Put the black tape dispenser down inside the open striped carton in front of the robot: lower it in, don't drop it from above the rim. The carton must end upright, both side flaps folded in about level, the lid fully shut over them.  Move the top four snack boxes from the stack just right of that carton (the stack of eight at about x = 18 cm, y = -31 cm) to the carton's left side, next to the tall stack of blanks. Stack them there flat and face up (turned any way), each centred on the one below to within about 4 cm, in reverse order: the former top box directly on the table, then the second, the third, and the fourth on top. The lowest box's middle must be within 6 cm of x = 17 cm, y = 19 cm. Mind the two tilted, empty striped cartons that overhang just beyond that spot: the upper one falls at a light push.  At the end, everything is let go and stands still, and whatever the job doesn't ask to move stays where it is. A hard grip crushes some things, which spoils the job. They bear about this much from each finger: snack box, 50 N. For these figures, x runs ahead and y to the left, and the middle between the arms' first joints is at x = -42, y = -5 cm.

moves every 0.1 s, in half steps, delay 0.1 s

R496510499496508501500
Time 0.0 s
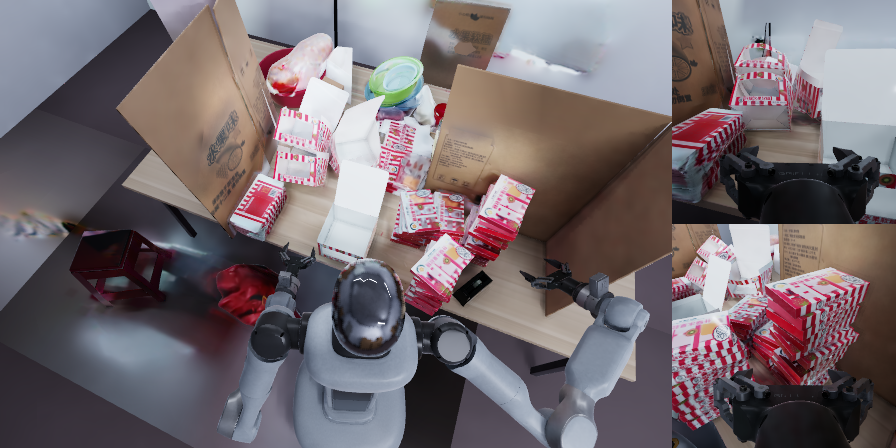C561 R662780369465557574590499544102e635752244 L462815408519525595598505480102e429790247

R490520498493514503500
R479538493487524505500
R473552492482534506500e469482456
R465558492480536506500e467476454
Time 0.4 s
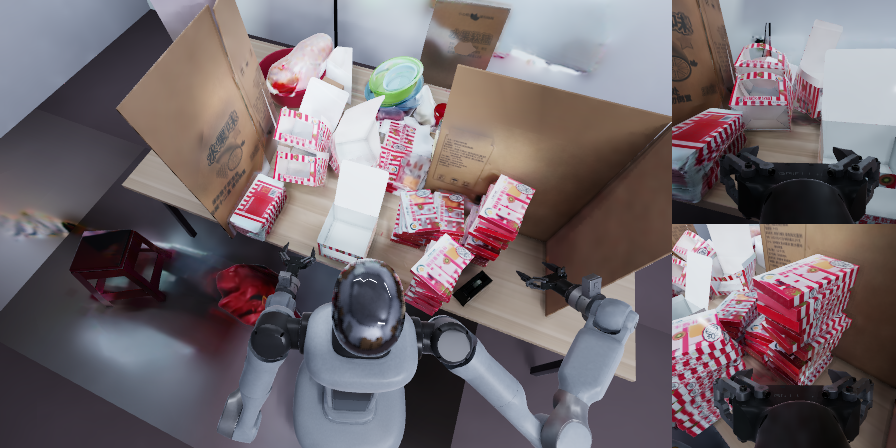C561 R661785369475561575596504529102e632752240 L462815408519525595598505480102e429790247

R462566488476536507500
R461562491478536507500
R462566486476536507500e506366481
R463568482474536507495e513378499
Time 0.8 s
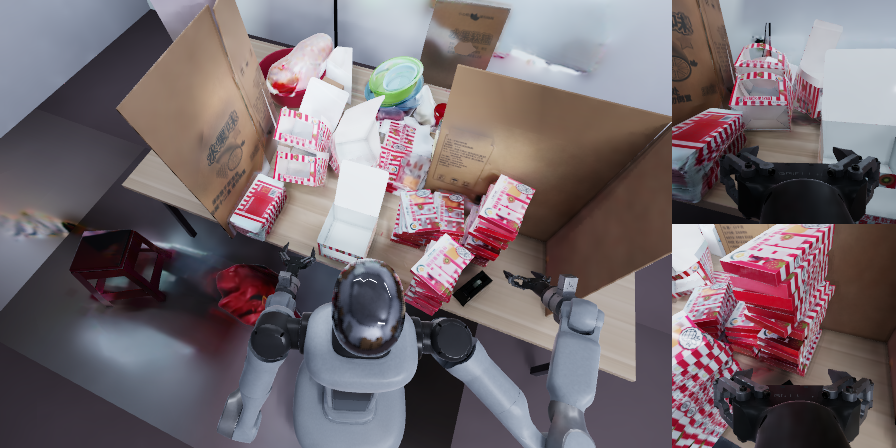C561 R656796369492570571599512499102e628741232 L462815408519525595598505480102e429790247

R461570483472536506495
R459566489474534507494
R459562491477534509500
R461560491478536507500
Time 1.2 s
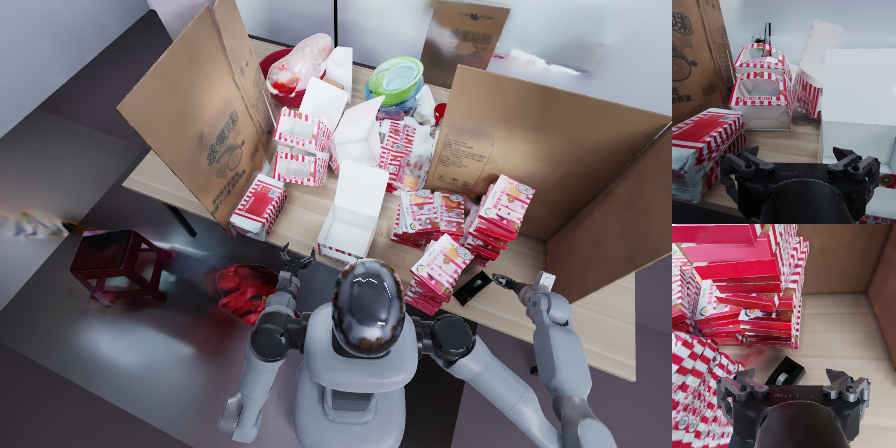C561 R651810366507581558594514469097e632727235 L462815408519525595598505480102e429790247

R462560494480536508500
R460558497480536508500
R464560494478536507500
R462556496480534508500
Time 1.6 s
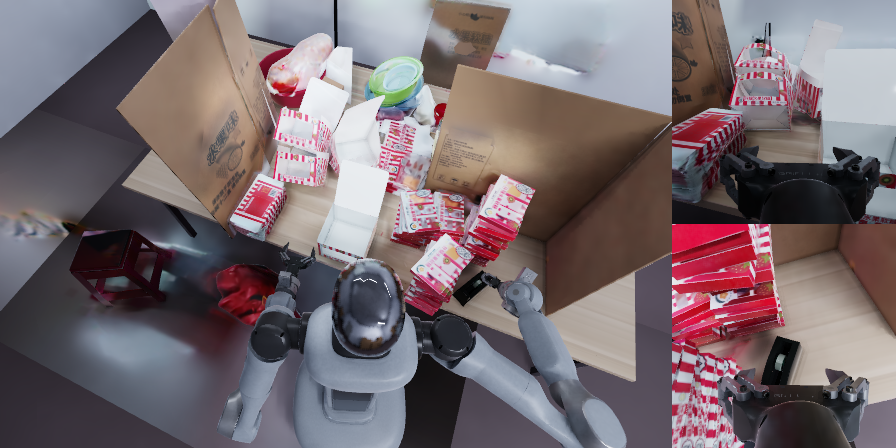C561 R645822364517590541580512441096e640728244 L462815408519525595598505480102e429790247

R466556495480534508500e544524577
R474544496485526505500e533526563
R483530502489518504500
R492516500493508503500
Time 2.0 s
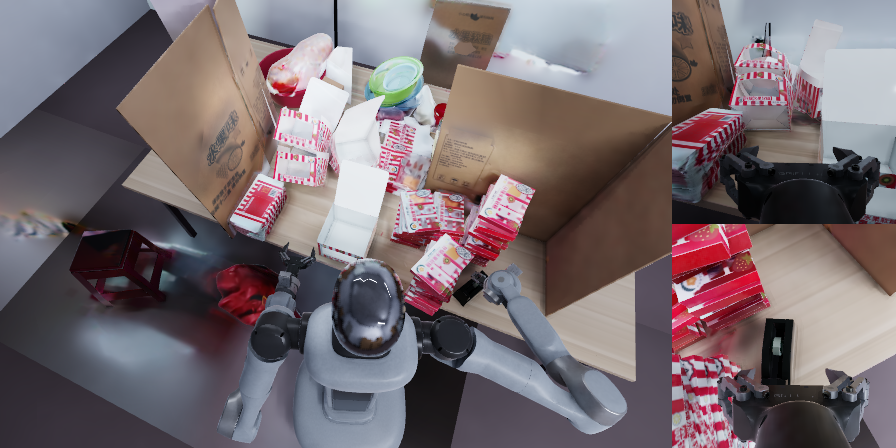C561 R640832363520594526564507424096e648731257 L462815408519525595598505480102e429790247

R498504502
R502500498
hold
hold
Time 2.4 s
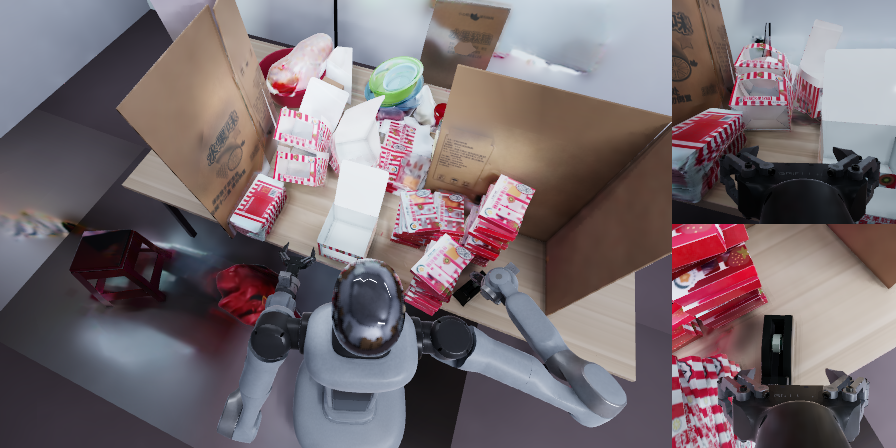C561 R639833363520595523563506422096e649731261 L462815408519525595598505480102e429790247

hold
R501522513500502500494
R501542525500502500494
R501572535500498500492
R504590540498498500495
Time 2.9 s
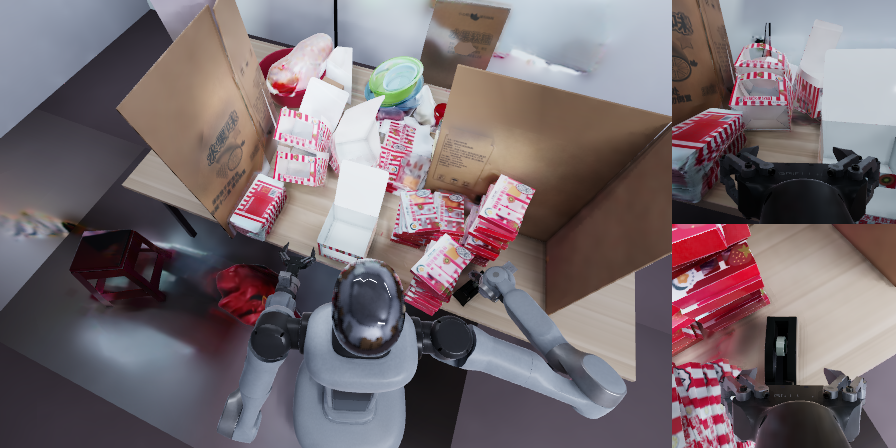C561 R639838367520595525562507422091e651730267 L462815408519525595598505480102e429790247

R510592527
R516584520
R516572510
R515560507
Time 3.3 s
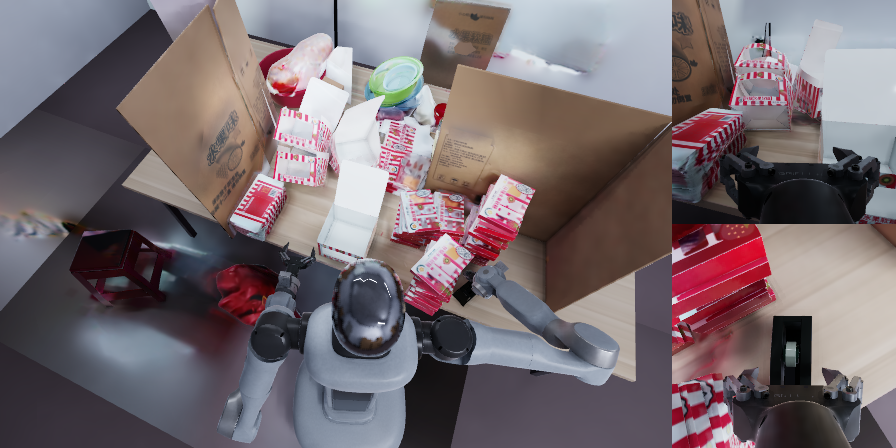C561 R641854374520595524562507422088e655729284 L462815408519525595598505480102e429790247

R508534502498500498460
R505512497498500498460
R499502496500500500460
R498502500500500502460
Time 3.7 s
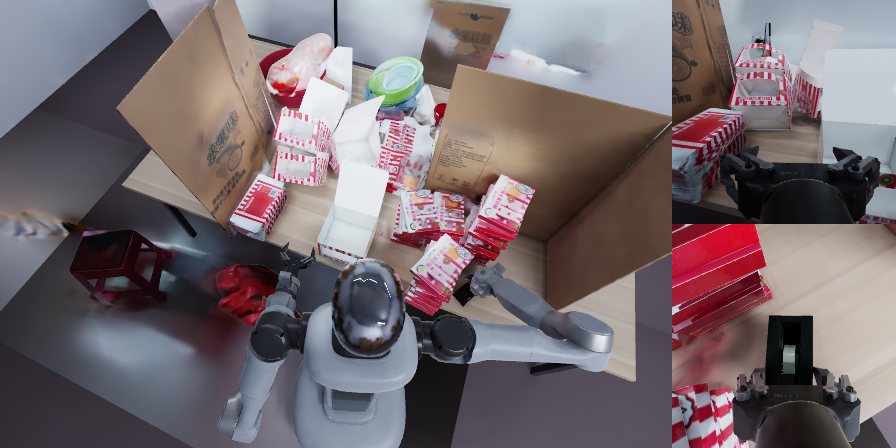C561 R642860375521595524562506422064e656729291 L462815408519525595598505480102e429790247

R498502500500500500460
R498502500500500500460
R501472494
R504444491500496498490
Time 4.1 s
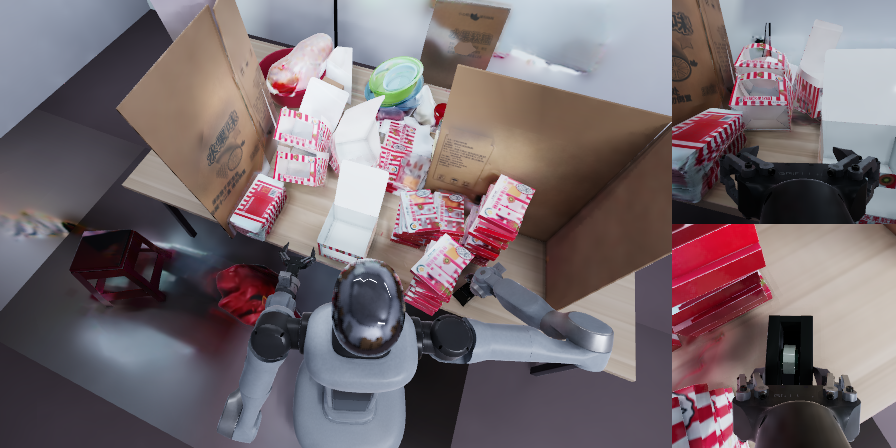C561 R642859374521595523562505422064e656729288 L462815408519525595598505480102e429790247

R518408485504490491490
R522384482509484486490
R526372477512482484490e453536348
R523368480514480485490e443538359
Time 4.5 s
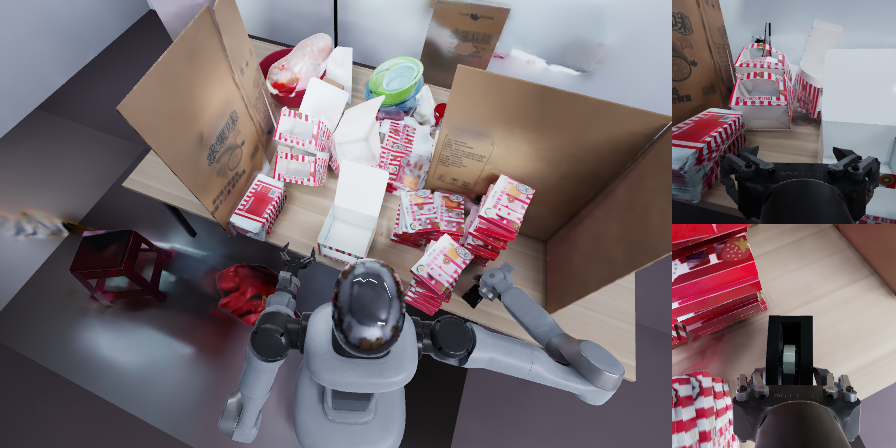C561 R646842368526593526570501428063e652730269 L462815408519525595598505480102e429790247

R518362494518482485490
R517358498520480484490
R513354505522480484490
R511356506524482485490e443476422
